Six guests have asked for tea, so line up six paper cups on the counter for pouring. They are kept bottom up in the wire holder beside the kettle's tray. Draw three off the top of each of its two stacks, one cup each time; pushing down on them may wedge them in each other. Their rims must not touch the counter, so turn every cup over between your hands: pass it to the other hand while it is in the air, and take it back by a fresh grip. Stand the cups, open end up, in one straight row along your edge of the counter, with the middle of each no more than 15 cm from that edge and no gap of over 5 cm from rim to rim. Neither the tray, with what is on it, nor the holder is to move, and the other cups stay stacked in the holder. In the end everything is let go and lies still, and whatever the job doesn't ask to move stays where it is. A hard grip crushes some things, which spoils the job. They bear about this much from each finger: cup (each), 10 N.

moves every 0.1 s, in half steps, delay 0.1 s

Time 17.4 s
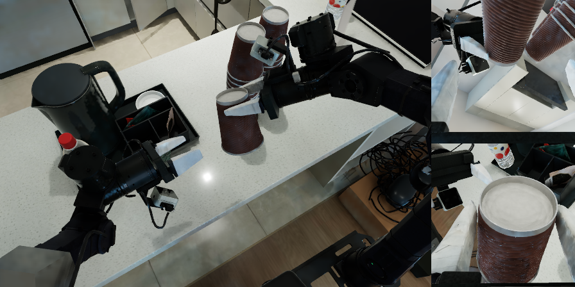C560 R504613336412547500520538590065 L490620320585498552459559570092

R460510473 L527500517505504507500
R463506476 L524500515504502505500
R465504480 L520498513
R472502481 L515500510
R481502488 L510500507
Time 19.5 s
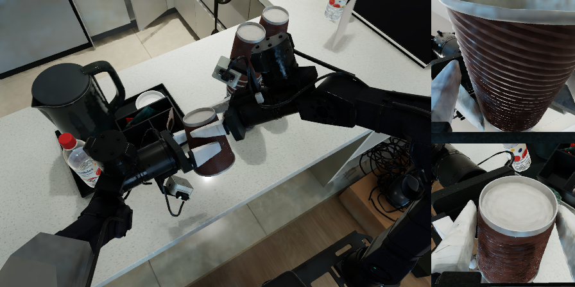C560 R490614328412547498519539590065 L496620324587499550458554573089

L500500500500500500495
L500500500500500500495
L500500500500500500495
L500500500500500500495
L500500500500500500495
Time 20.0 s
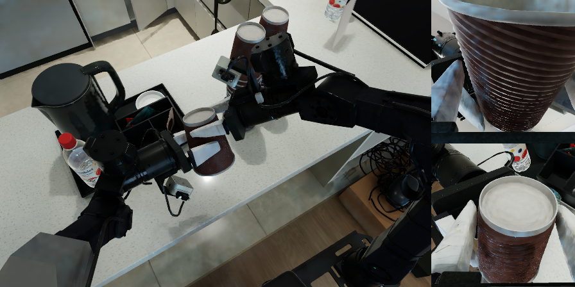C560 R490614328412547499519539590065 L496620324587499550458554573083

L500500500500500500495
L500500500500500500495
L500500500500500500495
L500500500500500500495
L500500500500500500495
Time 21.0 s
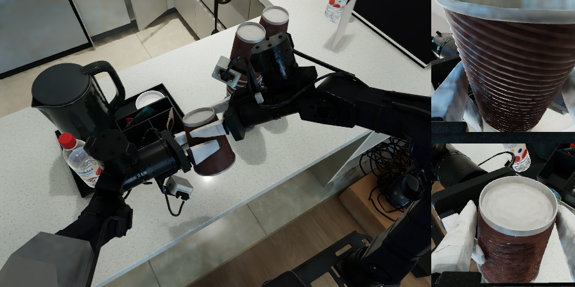C560 R490614328412547499519539590065 L496620325587500550458555573074

R500500500500500500520 L498498499500500500508
R502498501500500500520
R515490501503500499512
R527480500508498497500
R537468499513498498515 L500500500479500489500
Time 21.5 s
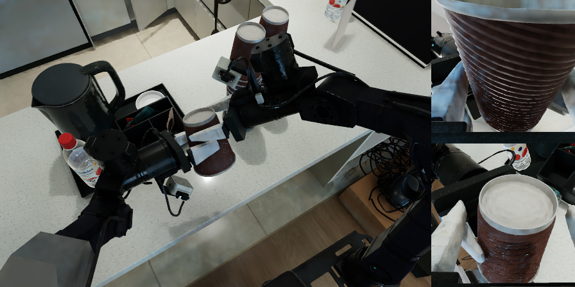C560 R491614327412548498519538591084 L497620324587500549459555573074

R540460501514498498515 L500500500458500476500
R539464493520498497509 L500500500431500460500
R537470490524498497500 L499502502411500449500
R531476484529498497500 L499504502404500446500
R525482482530498495500 L499504502410500451500
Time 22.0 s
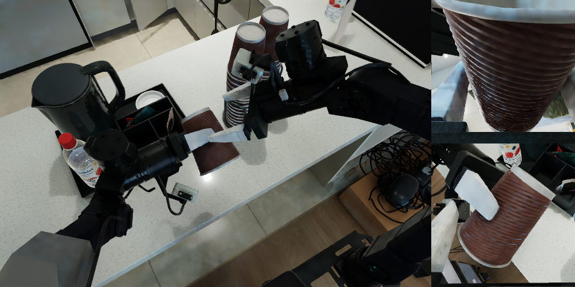C560 R500606326414550506517518597098 L497619324587499549489597520074

R517492484518498496500 L497504501446500470500
R511496483513496496500 L497504501448500471500
R510500485516498495500 L497504501435500464500
R509500482516498495500 L497504501439500466500
R509496482517496498500 L497504501432500462500
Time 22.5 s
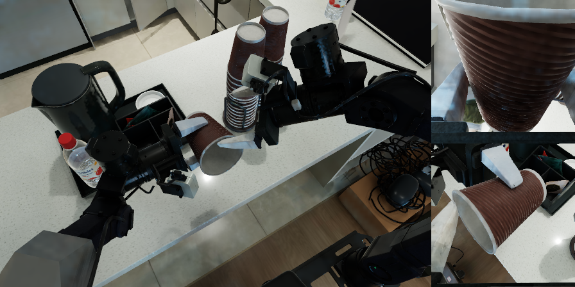C560 R503605323416552513517503599098 L497619324587499549521591465074

R507494483517496498500 L499504502418500455500
R504498488513498498500 L499504502442500468500
R504498488510498498500 L500504500437500465500
R505498491510498498500 L500504500413500450500
R504498493507498499500 L500504500426500457500
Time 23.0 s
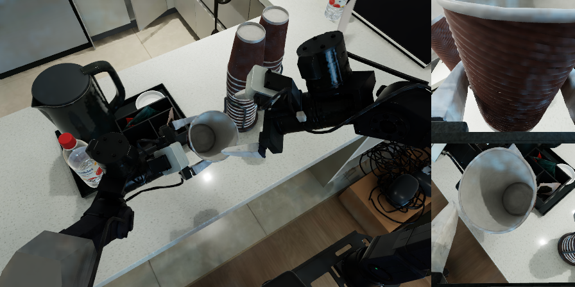C560 R504604321416552517515493599098 L496620325587499549545543422074

R502498496 L501502498446500470500
L503502499472500485500
L503500499493500496500
hold
hold
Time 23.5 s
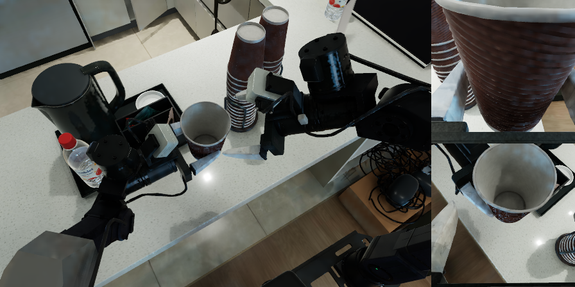C560 R504604320416552517514491598098 L496620325587499549549508413074

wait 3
R492510503
R482522504497500501500
R464538508495498502500
R451550513493498501500
R452546511
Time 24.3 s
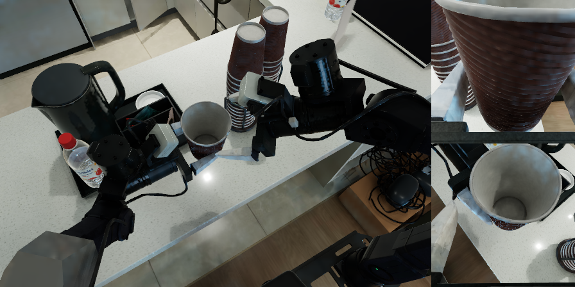C560 R499608322415550516514491599098 L496620325587499549549508413074

R460536508
R473520504497500501495
R483512502497500501495
R493508501498502499495
R496504503498502499495
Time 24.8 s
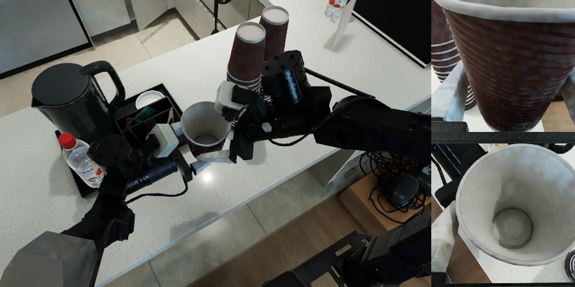C560 R493613323415550515513492599094 L496620325587499549549508413074

R497502501500500500495
R497502501500500500495
R497502501498500499495
R500504500498500499495
R498502499498500499495
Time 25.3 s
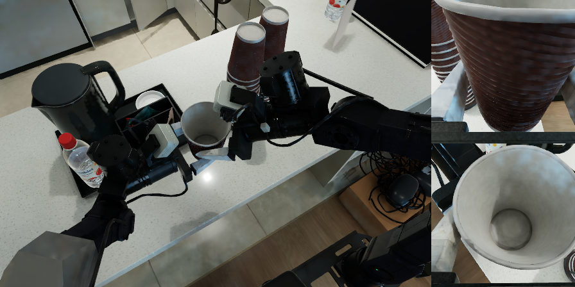C560 R493613323415550516514492599085 L496620325587499549549507413074

R500502500498500499495
R501502498498500499495
hold
hold
hold
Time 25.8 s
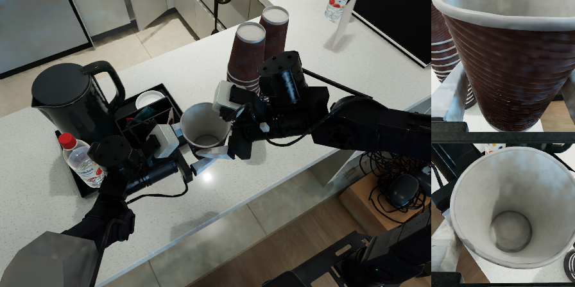C560 R493613323415551517515492599082 L497620324587500549549507413074

R501500498500498500508 L498500499500498500514
R503500499 L496500498500498500512
R513498509500504500500 L496500498500500500508
R524496519501508503500
R545498530501514503500
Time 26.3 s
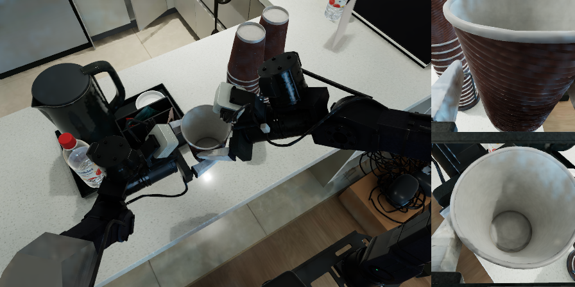C560 R494614323416551516515494599082 L496620324587499550550508414084

R563496539501518503500
R570498543502520501500
R570500543502522501500
R570504543502520501500
R570512543502520501500
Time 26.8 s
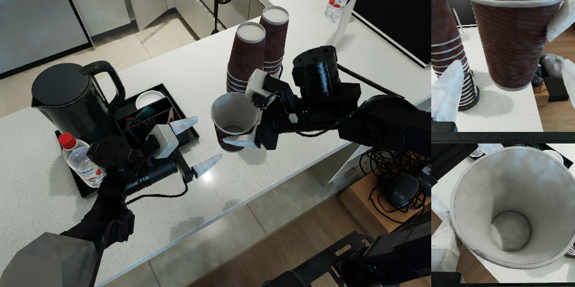C560 R509615332419552527529495595082 L496620324587499550549507413084

R569518545502522501500
R568522542502522501500
R566524541502520501500
R567522540502520501500
R566524541502522501500
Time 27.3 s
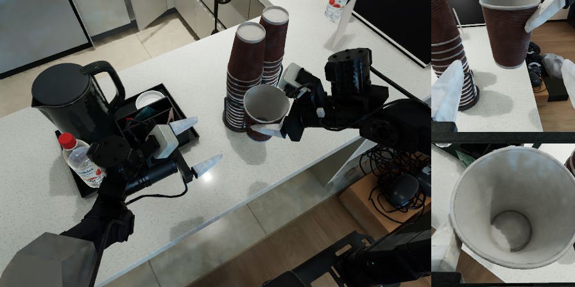C560 R525621342424552540545497589082 L496620324587499549549507413084

R568524542502522501500
R567524540502520501500
R569524540502520501500
R568524542501520498500
R568528542501522498500
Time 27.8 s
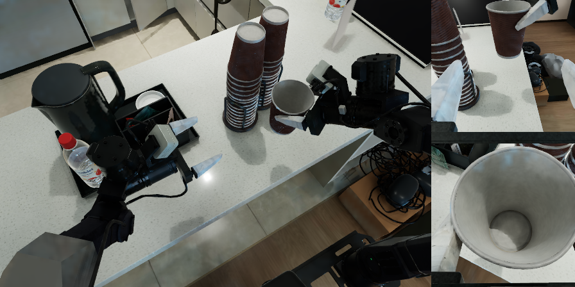C560 R538626350430551550557497582082 L496620324587499550549507413084

R566526541500522500500
R567528540500520500500
R569526540500520500500
R569528540501520498500
R569526540501520498500
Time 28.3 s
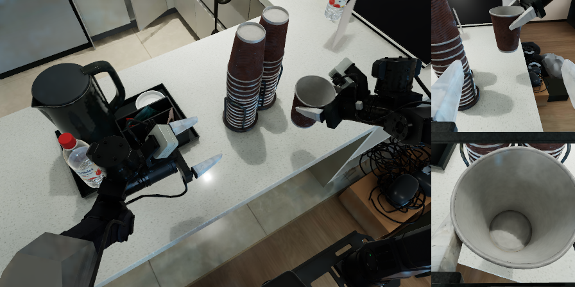C560 R554633359440552560570499571082 L496620324587499550549507413084

R569526540500520500500
R569526540500522500500
R569528540501522498500
R569528540501520498500
R570528539500522500500
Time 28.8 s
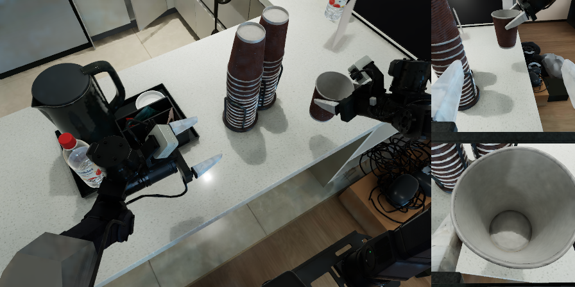C560 R569640368450553569580499559082 L496620324587499550549507413084

R570526539500522500500
R572524540501520498500
R572526540501522498500
R566536539501520498500
R556542531501516498500
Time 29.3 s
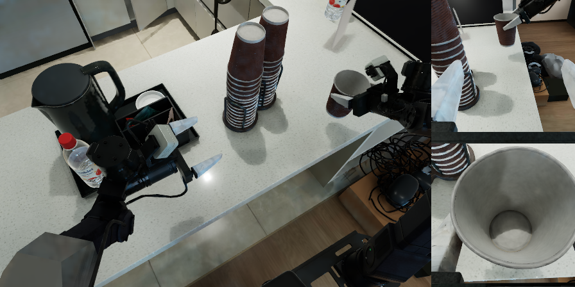C560 R585648377462553576590500545082 L496620324587499550549507413084

R548546525501514498500
R535532518501512498500
R522532509501506498500
R513528505
R508528502
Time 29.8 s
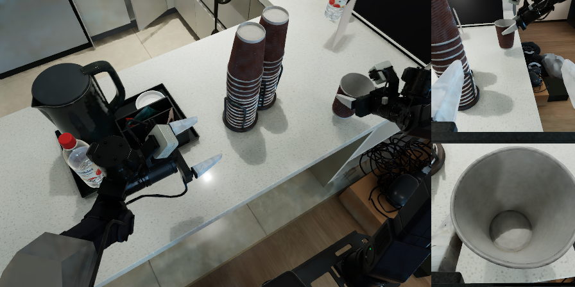C560 R591656381467553578592500539082 L496620324587499550549507413084

R506524501
R506518501
R506514501
R506514501
R506514501
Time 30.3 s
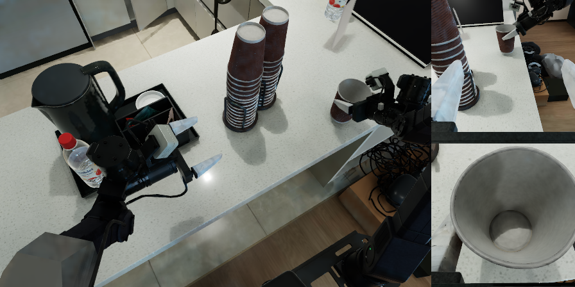C560 R592661381467553578592500539082 L496620324587499550549507413084

R506514501
R506508501
R506502501
R506496501
R506496501
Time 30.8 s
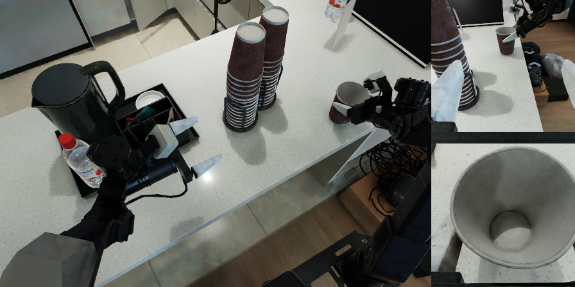C560 R592663381467554578592500538082 L496620324587499550549507413084

R505498503
hold
hold
hold
R500498500500502500517
R500496500500502500517
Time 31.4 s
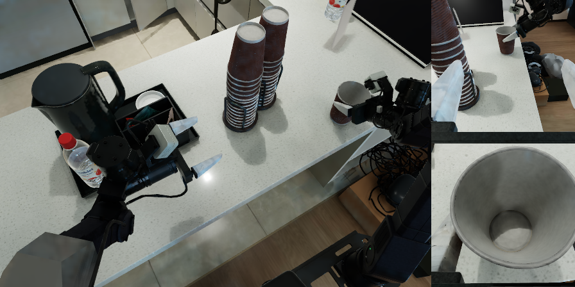C560 R592663381468553578592499538087 L496620324587499550549507413084

R504488488500500500511
R507480479
R514462460
R514452447
R479430453506494505495
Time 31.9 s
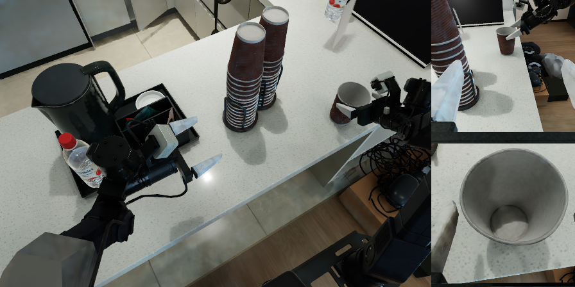C560 R595657375468553578593499538098 L496620324587499550549507413084

R442418465511488508495
R410416478513484509495
R395420486513482509495
R390426490515480510495
R391426493515480510495
